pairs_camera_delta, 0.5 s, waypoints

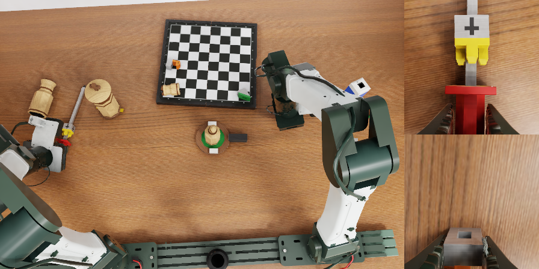R 240 -43 942, 26 29 92, 13 94 -33, 30. L -385 40 918, 11 -17 98, 98 17 -8, 27. Camera 895, -1 -33 -94

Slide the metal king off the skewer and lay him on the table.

R: position x=-4 y=-6 z=-10 rotation rx=-0.2 ry=-0.1 rz=+0.0 grip=+26 | L: position x=-5 y=-2 z=-9 rotation rx=+8.5 ry=+0.2 rz=-0.5 grip=+24
